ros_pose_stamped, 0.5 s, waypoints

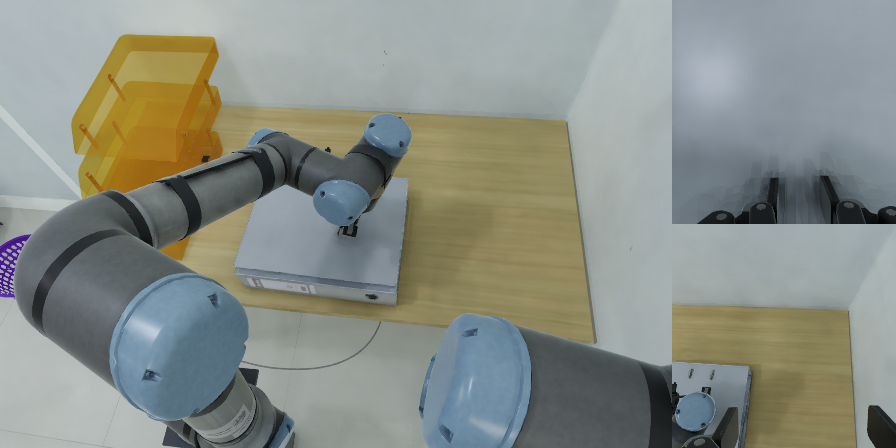R 370 -224 708, 45 2 -89, 2 -100 -2, 88. L 373 68 110, 0 30 -95, 100 -4 -1, 31. Camera -137 -51 979, 50 14 -85, 11 -99 -9
right_pose: {position: {x: 0.3703, y: -0.2237, z: 0.7079}, orientation: {x: -0.972, y: -0.005, z: -0.233, w: 0.011}}
right_gripper: {position: 0.0876}
left_pose: {position: {x: 0.3732, y: 0.0685, z: 0.1096}, orientation: {x: -0.713, y: -0.684, z: -0.107, w: 0.111}}
left_gripper: {position: 0.0313}

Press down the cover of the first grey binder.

left_pose: {position: {x: 0.3711, y: 0.0703, z: 0.1071}, orientation: {x: -0.713, y: -0.685, z: -0.108, w: 0.105}}
left_gripper: {position: 0.0316}
